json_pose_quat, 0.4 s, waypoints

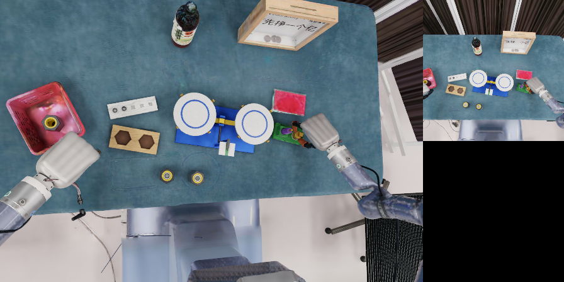R 406 -277 28, -13 23 -97, 87 49 0, 24, tips -13 98 120, -27 124 138, -29 76 89, -43 78 74, -58 79 61. L 336 366 150, -18 -18 -97, 69 -72 0, 0, tips 2 100 108, 24 105 137, 23 80 76, 40 82 68, 57 81 60. Camera 350 246 894, 5 -25 -97, -3 -97 25
{"right": {"position": [0.406, -0.277, 0.028], "rotation": [0.113, -0.500, -0.856, -0.067], "gripper": 0.024, "thumb": [-0.013, 0.098, 0.120], "index": [-0.027, 0.124, 0.138], "middle": [-0.029, 0.076, 0.089], "ring": [-0.043, 0.078, 0.074], "little": [-0.058, 0.079, 0.061]}, "left": {"position": [0.336, 0.366, 0.150], "rotation": [0.048, 0.920, 0.370, -0.118], "gripper": 0.000, "thumb": [0.002, 0.100, 0.108], "index": [0.024, 0.105, 0.137], "middle": [0.023, 0.080, 0.076], "ring": [0.040, 0.082, 0.068], "little": [0.057, 0.081, 0.060]}}

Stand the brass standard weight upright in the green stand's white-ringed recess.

{"right": {"position": [0.406, -0.277, 0.024], "rotation": [0.112, -0.500, -0.857, -0.063], "gripper": 0.000, "thumb": [-0.013, 0.097, 0.121]}, "left": {"index": [0.024, 0.105, 0.136]}}
